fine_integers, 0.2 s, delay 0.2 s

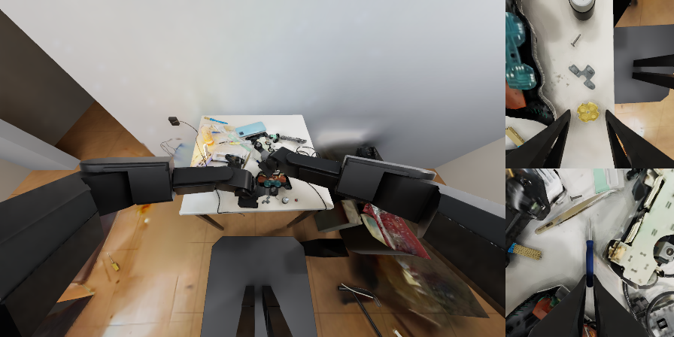R 552 -28 14, 31 23 -92, 67 -74 4, 10. L 399 30 18, -1 -19 -98, -100 7 -1, 52. Base. Camera 219 26 583, 50 1 -87, 1 -100 -1
55227,-2757,1359,-27822,-10748,-5689,987,39922,2969,1789,20408,-21958,2026,5225,0,0,0

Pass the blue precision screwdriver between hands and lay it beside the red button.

55228,-2759,1358,-27822,-10748,-5689,67,39937,2976,1809,20413,-21956,2048,5334,0,0,2
